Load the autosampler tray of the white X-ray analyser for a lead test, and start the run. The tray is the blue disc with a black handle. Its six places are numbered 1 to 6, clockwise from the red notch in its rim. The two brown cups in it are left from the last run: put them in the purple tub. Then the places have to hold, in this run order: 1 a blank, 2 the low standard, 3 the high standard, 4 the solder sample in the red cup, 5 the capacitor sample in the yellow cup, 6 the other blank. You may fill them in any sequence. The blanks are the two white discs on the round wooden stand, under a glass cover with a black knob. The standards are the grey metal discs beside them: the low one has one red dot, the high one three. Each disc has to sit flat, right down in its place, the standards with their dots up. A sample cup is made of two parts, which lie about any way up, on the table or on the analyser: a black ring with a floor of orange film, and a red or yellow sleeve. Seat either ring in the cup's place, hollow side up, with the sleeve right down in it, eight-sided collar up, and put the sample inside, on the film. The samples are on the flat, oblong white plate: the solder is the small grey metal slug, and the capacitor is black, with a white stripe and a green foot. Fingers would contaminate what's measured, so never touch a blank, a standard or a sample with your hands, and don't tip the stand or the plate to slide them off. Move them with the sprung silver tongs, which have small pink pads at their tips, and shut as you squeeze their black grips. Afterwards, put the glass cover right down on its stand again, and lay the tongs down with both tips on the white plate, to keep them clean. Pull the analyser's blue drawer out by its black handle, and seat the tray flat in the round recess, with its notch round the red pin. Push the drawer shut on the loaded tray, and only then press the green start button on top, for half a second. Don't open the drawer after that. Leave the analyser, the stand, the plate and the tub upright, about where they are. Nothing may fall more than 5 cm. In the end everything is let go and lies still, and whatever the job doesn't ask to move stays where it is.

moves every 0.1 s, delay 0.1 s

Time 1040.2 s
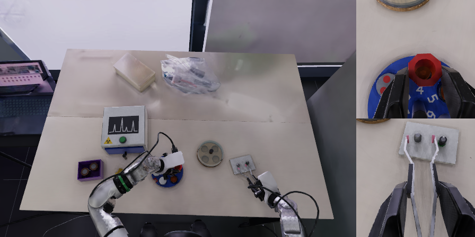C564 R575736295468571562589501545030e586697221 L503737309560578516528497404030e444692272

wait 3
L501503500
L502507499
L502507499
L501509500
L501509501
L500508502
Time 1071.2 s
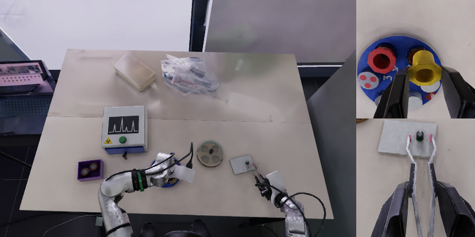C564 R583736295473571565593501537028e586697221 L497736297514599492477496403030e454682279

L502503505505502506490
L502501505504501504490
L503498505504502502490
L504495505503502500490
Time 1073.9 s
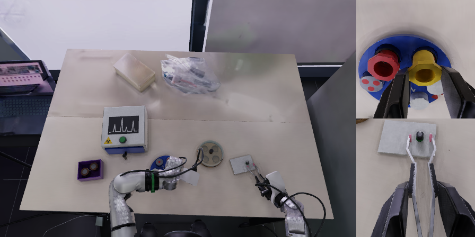C564 R583736296473571565593501537028e586697221 L498740299497600500475500403030e463682281

L495507499502499512490
L495507499500499506490
L495507498
L495507498
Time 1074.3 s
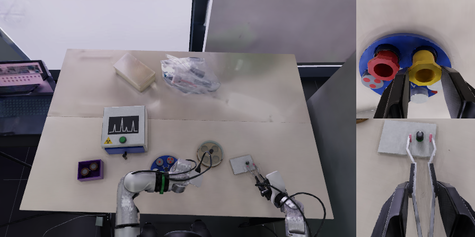C564 R583736296473571565593501537028e586697221 L498740299486599504475500403030e469680282

L495507498
L495507498
L495507498
L495507498
L495504498499500500490
L495502498498500498490
L495498498497500493490
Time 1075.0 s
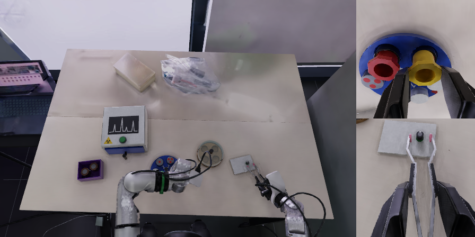C564 R583736296473571565593501537028e586697221 L498740299487599504475500403030e467680282

L497494497496499489490
L499494496495500485490
L501497495494502483490
L502501496496502488490
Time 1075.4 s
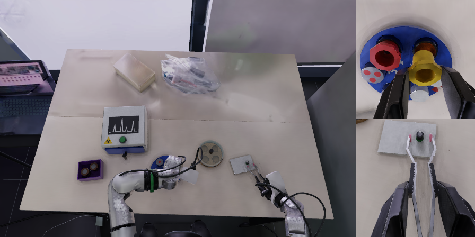C564 R583736296473571565593501537028e586697221 L496738300500600500477500403030e461681281

L504502496498502494490
L504502496
L501502496
L501502496
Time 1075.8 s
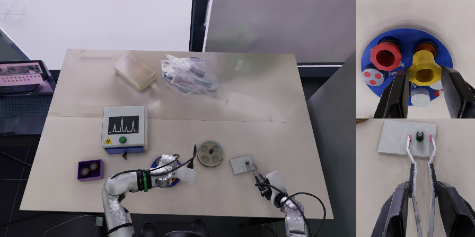C564 R583736296473571565593501537028e586697221 L496738300507600499476501403030e457682280

L501502495
L501502497
L501501498
hold
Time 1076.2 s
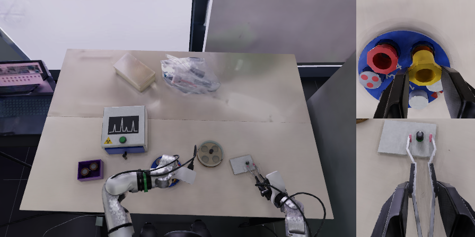C564 R583736296473571565593501537028e586697221 L496738299507600498475500403030e457682280

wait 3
L500501500
L500502500
L500503501
L500503501
L500502501
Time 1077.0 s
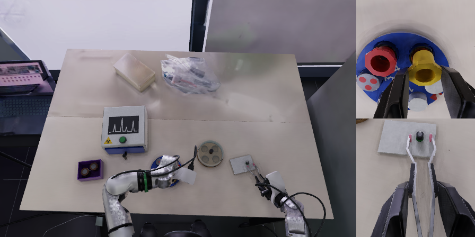C564 R583736296473571565593501537028e586697221 L497739298507600497476499403030e457683280

hold
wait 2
L498501501
L497501502
L497501502
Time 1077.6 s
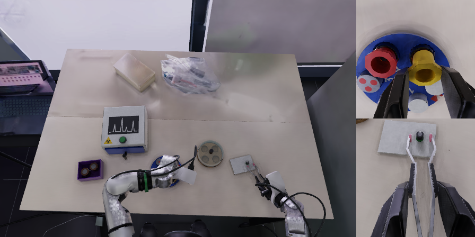C564 R583736296473571565593501537028e586697221 L497739298508600497475499403030e457683280

L497501502
L497502501
L498504501500499503490
L498504501
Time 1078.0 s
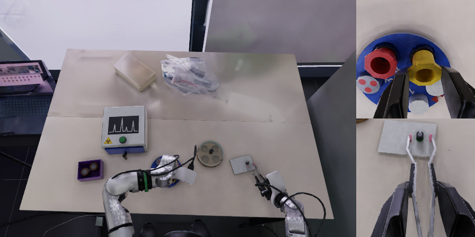C564 R583736296473571565593501537028e586697221 L497740298508600496475498403030e457683280

L497502502
L498501502502500503490
L499501502502500505490
L499501502503500509490
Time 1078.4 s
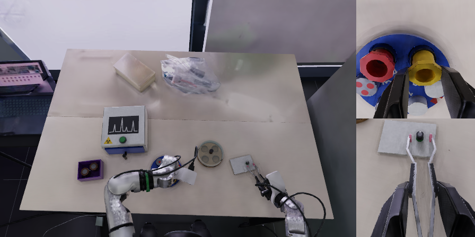C564 R583736296473571565593501537028e586697221 L497741298505600496475498403030e459683280

L500501502504500512490
L499501502504500515490
L498502502504499517490
L496501502503498512490
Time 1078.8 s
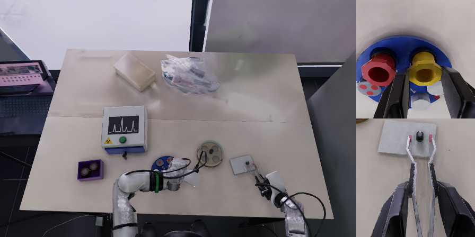C564 R583736296473571565593501537028e586697221 L498741298492600500474498403030e466682281

L495500503502498506490
L495500503502499502490
L496500503
L496500503
